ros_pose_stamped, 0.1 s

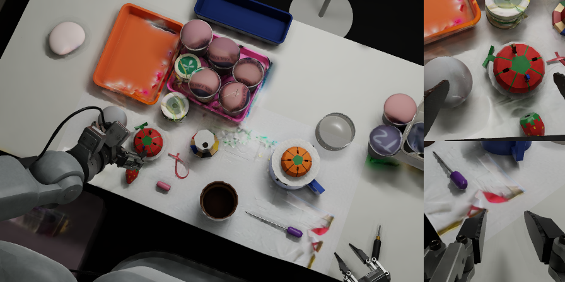R 246 -254 48, 51 66 -55, 79 -62 -1, 41. L 311 314 87, 50 -14 -86, -30 -95 -2, 100. Camera 141 41 1317, 19 7 -98, 36 -93 0
right_pose: {position: {x: 0.2462, y: -0.2542, z: 0.0476}, orientation: {x: -0.792, y: -0.381, z: -0.426, w: 0.213}}
right_gripper: {position: 0.0413}
left_pose: {position: {x: 0.3109, y: 0.3140, z: 0.0872}, orientation: {x: 0.952, y: -0.148, z: 0.265, w: 0.031}}
left_gripper: {position: 0.0995}

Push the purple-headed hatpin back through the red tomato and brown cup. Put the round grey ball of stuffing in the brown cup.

right_pose: {position: {x: 0.2474, y: -0.2362, z: 0.0466}, orientation: {x: -0.760, y: -0.442, z: -0.408, w: 0.245}}
right_gripper: {position: 0.0416}
left_pose: {position: {x: 0.3138, y: 0.3313, z: 0.0914}, orientation: {x: 0.950, y: -0.186, z: 0.250, w: 0.035}}
left_gripper: {position: 0.1002}
